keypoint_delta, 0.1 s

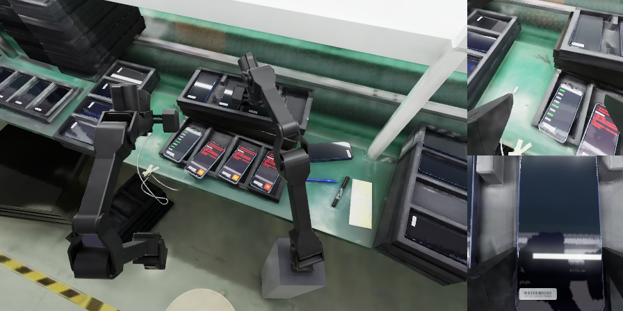R 84 711 658, 15 90 42, 94 0 -34, 73. L -254 589 508, 2 64 77, 100 1 -3, 86. Camera 866, -2 85 53, 100 2 0

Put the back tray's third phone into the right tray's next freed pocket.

R500496499513498497486499507 L500500500500500500500500500
